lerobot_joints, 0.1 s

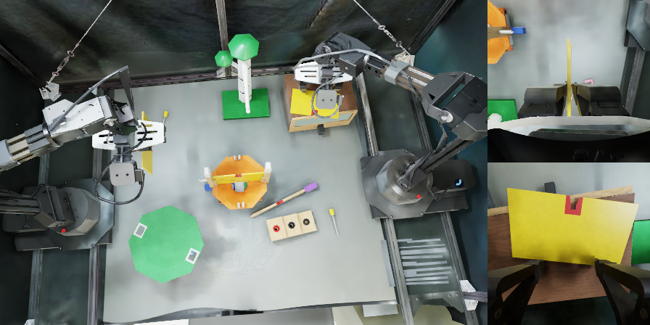R joints -53 3 19 0 67 -136, 285 -255 120, 0 0 -100, 11 99 0, 61. L joints 19 -15 14 1 92 110, 106 214 253, 1 2 -100, 1 100 2, 4. Camera -184 -12 1019, 28 -1 -96, -9 -100 -1
{"right_j1.pos": -53.2, "right_j2.pos": 2.9, "right_j3.pos": 19.3, "right_j4.pos": 0.3, "right_j5.pos": 67.0, "right_j6.pos": -135.7, "right_grip.pos": 99, "left_j1.pos": 19.4, "left_j2.pos": -15.3, "left_j3.pos": 13.6, "left_j4.pos": 1.1, "left_j5.pos": 92.4, "left_j6.pos": 109.5, "left_grip.pos": 6}

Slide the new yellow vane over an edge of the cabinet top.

{"right_j1.pos": -51.6, "right_j2.pos": 2.1, "right_j3.pos": 20.8, "right_j4.pos": 0.3, "right_j5.pos": 66.9, "right_j6.pos": -136.8, "right_grip.pos": 100, "left_j1.pos": 19.4, "left_j2.pos": -15.3, "left_j3.pos": 13.6, "left_j4.pos": 1.1, "left_j5.pos": 92.4, "left_j6.pos": 109.5, "left_grip.pos": 0}
